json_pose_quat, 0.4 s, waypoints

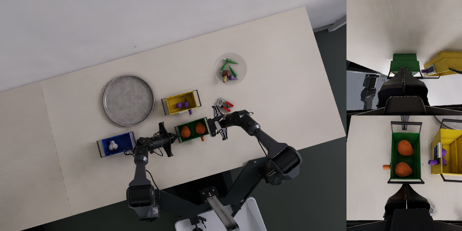R 297 -88 74, 0 44 -90, 100 2 1, 0. L 289 92 67, -2 -70 -71, 100 0 -2, 0. Camera 339 94 1481, 4 -1 -100, -28 -96 0
{"right": {"position": [0.297, -0.088, 0.074], "rotation": [0.157, -0.681, -0.697, -0.161], "gripper": 0.000}, "left": {"position": [0.289, 0.092, 0.067], "rotation": [0.259, 0.652, 0.657, -0.275], "gripper": 0.000}}

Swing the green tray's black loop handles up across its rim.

{"right": {"position": [0.297, -0.058, 0.085], "rotation": [0.154, -0.683, -0.696, -0.160]}, "left": {"position": [0.294, 0.064, 0.082], "rotation": [0.266, 0.652, 0.659, -0.265]}}
